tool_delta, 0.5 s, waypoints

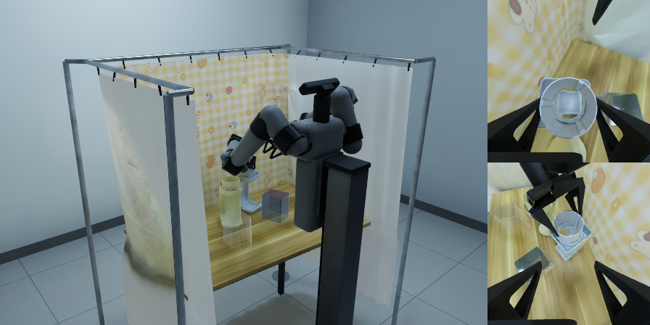R 124 698 2039, -67 70 -24, -34 0 94, 89. L 15 748 2000, 36 71 60, 87 -1 -50, 82. Camera 981, 0 34 94, 100 0 0

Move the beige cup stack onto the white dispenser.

R575427586499500500501 L451422371501501501493
